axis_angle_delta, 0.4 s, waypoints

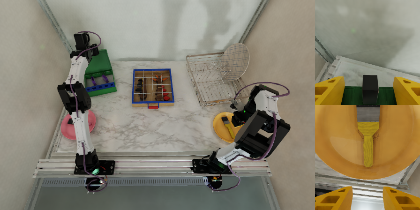R 194 -455 119, -16 -3 -99, 18 -98 -1, 32. L 679 408 201, 84 23 -50, 27 -96 1, 52. Camera -116 -2 854, 51 -2 -86, -1 -100 2

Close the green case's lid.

right position: 0.0 0.0 0.0; rotation: -0.86 -0.52 -0.01 0.7; gripper: 3.2
left position: 0.2 0.0 -0.1; rotation: 0.78 -0.62 0.04 0.6; gripper: 5.1
